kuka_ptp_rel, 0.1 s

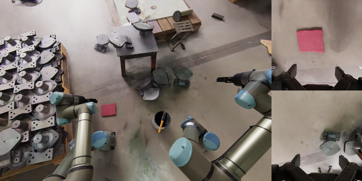R joints 44 -127 112 -94 -71 -41, 367 -446 401, 45 1 -89, 1 100 2, 87. L joints 105 -119 138 -118 -113 12, 280 487 175, 23 -34 -91, 0 94 -35, 88. Camera -25 115 1107, 41 2 -91, 2 -100 -2

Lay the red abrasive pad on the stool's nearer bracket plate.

L: PTP_REL {A1 2.24, A2 0.52, A3 1.92, A4 -1.06, A5 -2.07, A6 1.89}
